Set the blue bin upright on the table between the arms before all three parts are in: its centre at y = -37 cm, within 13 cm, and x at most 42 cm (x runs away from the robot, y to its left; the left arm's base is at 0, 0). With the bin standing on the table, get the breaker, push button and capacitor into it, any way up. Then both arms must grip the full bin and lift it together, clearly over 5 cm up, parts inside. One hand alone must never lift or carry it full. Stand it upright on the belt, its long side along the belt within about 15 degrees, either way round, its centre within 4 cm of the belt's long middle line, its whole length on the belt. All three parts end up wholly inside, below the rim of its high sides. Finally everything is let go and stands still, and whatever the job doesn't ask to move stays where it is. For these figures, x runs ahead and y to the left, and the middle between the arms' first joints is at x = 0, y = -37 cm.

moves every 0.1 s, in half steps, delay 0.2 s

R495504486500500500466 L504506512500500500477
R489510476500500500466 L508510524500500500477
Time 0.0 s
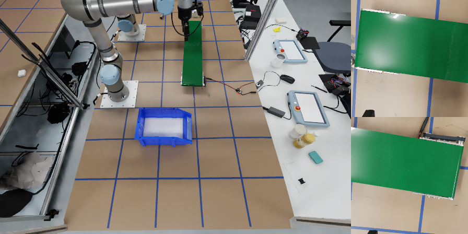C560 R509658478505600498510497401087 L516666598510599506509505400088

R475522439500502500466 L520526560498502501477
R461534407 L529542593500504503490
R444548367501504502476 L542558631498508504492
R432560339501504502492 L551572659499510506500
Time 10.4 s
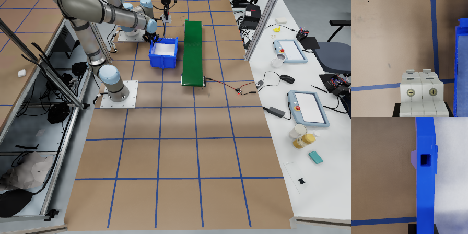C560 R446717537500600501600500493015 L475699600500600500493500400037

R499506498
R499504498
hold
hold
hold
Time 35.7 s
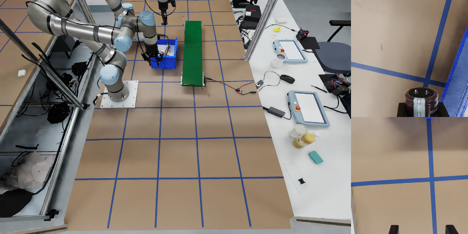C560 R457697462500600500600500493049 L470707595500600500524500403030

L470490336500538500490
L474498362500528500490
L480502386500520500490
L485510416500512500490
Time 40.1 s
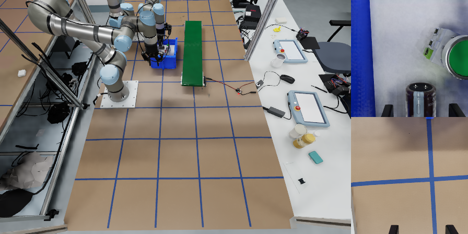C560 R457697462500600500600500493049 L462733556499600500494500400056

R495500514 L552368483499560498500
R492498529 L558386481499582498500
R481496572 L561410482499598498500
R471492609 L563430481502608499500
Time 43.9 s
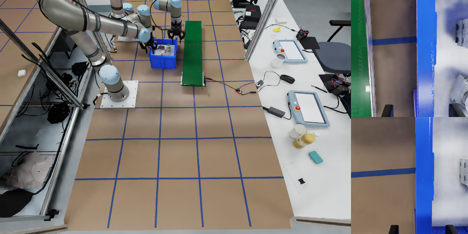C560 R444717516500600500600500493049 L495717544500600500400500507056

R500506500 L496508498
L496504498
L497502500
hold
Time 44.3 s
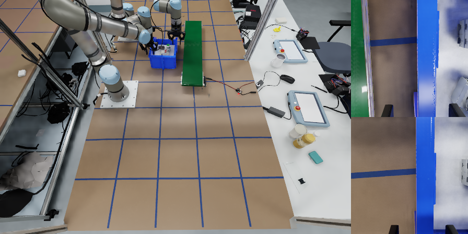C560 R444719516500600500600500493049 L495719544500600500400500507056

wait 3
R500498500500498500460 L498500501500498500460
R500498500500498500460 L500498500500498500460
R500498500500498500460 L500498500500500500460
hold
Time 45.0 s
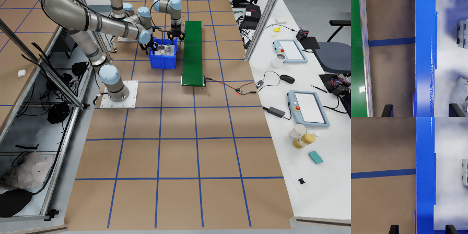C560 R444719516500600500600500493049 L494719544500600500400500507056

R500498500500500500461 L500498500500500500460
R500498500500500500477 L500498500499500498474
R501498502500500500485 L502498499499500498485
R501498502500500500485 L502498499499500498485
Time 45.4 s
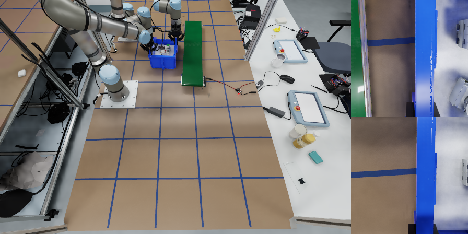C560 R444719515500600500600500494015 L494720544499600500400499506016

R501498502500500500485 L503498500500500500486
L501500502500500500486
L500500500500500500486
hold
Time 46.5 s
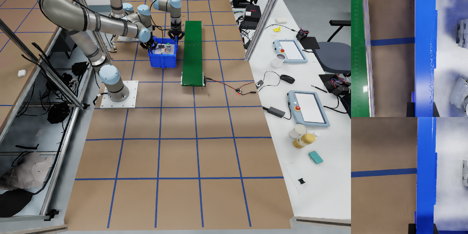C560 R444715516500600500600500494015 L494716544500600500400500507015

R554360495 L554362495
R590374493 L590376493
R617392490 L618392492
R643424488 L642426489
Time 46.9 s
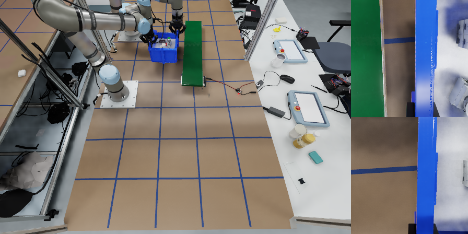C560 R447701516500600500600500494015 L498701544500600500400500507015

R659452486500502500490 L660454488
R669474486 L669476486
R674488485 L675488487500502500490
R669496486 L670498488
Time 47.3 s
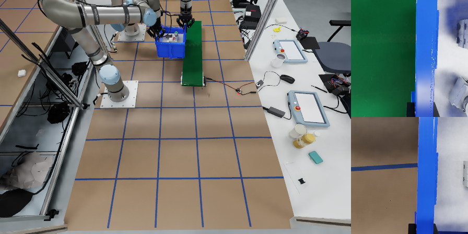C560 R463691515500600500600500494015 L514691543500600500400500507015

R665502487 L663502488
R650512488 L649512489
R636520488 L636522491
R612534489 L610536493
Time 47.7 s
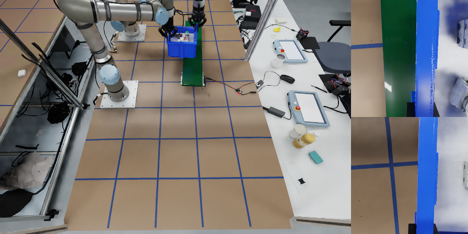C560 R484689513500600500600500493015 L534689541500600500400500507015

R591546492 L590548493
R564550492 L562554496
R544552495 L543556498
R526544495 L524546499
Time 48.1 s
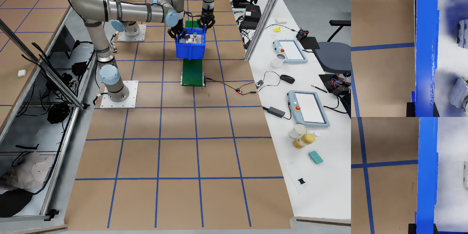C560 R498693512500600500600500493015 L549693540500600500400500507015

R515536496 L514538499
R508526497 L506526498
R502518496 L502520499
R500512497 L500514500
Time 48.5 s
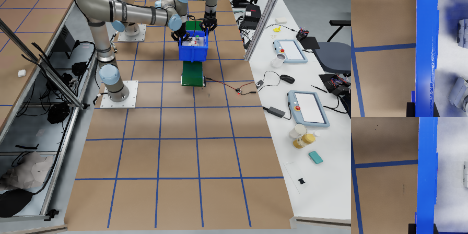C560 R502698512500600500600500493015 L553698540501600500400501507015

R500508497 L500510500
R500506497 L498508501
R500504497 L498506501
R500504497 L498506501
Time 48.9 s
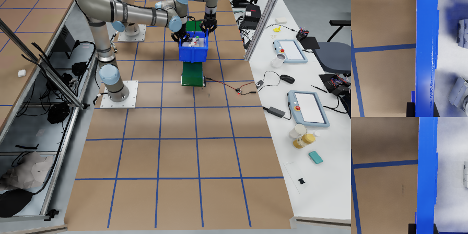C560 R502699512500600500600500493015 L553699540501600500400501507015

L500504500
hold
hold
hold
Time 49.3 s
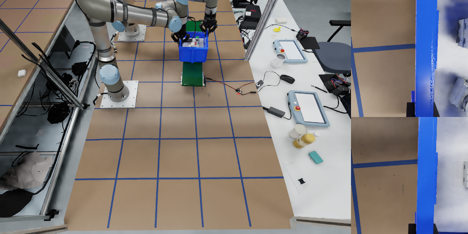C560 R502700512500600500600500493015 L553700540500600500400500507015

hold
hold
R500498500500500500535 L500496500500500500536
R500496500500500500535 L500496500500500500536
R500496500500500500535 L500496500500500500536
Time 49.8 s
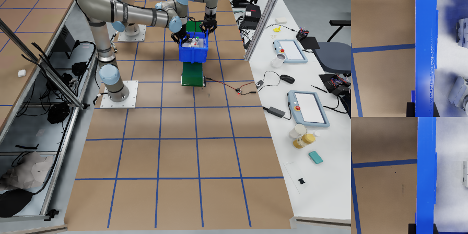C560 R502700512500600500600500493015 L553700540500600500400500507015

R500496500500500500535 L500496500500500500536
R498484501500500500530 L500486500500500500525
R498472501500500500514 L500474500500500500510
R500438500 L500440500
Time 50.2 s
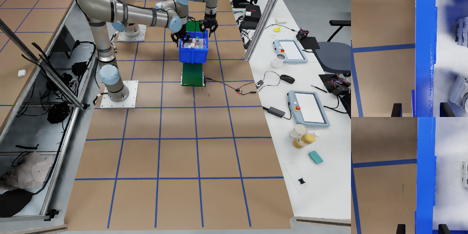C560 R502700512499600500600500493043 L553700540500600500400500507045

R500408500 L498406501
R500382483 L499380518
R499366466 L499362536
R500380443 L499378558
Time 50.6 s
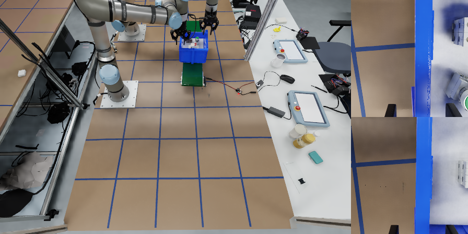C560 R502693512499600500600501493050 L553694540500600500400500507050

R499400426 L498398574
R499430428 L498428571
R499454438 L498452561
R499474458 L498472541
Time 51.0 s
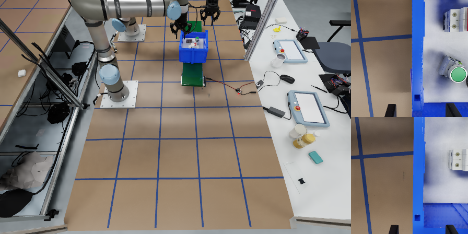C560 R502679506500600500600500493050 L553679546500600500400500507050

R498486474 L499484526
R499494486 L498492514
R500498493 L498498507
L498500504
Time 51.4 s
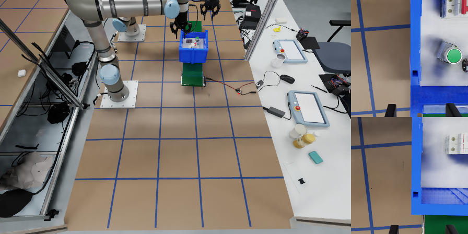C560 R502674500500600500600500493050 L553675551500600500400500507050

hold
hold
hold
hold
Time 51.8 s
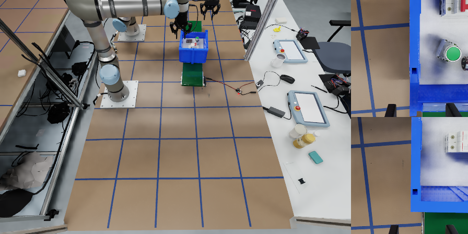C560 R502674499500600500600500493050 L553674552500600500400500507050

hold
hold
hold
hold
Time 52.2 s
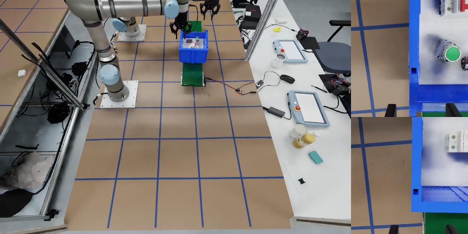C560 R502674499499600500600501493050 L553675552500600500400500507050

hold
hold
hold
hold
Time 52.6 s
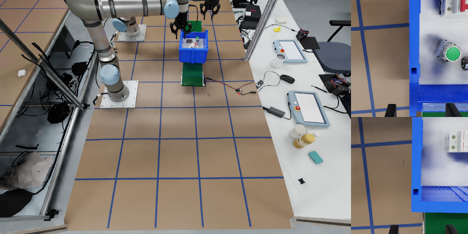C560 R502674499499600500600501493050 L553675552500600500400500507050

hold
hold
hold
hold
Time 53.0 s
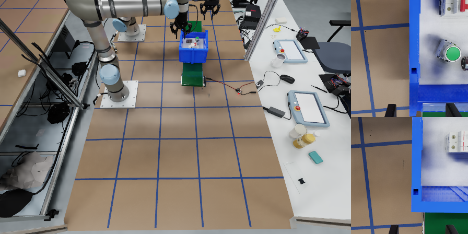C560 R502674499499600500600501493050 L553675552500600500400500507050

done
